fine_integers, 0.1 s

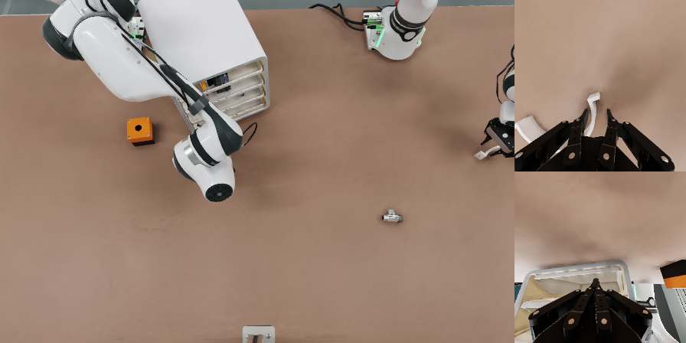R 348 -141 59, -82 -17 -55, 20 -98 0, 1. L 424 771 26, 0 -1 -100, -89 -46 1, 42. Camera 865 30 1038, -34 -2 -94, 0 100 -2
34835,-14088,5923,26691,2750,-14371,52,42428,77145,2628,26819,-16230,-1,4195

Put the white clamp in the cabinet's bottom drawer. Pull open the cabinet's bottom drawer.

34262,-15083,6190,26458,3437,-14105,24,43034,77517,2078,26941,-16233,26,3809
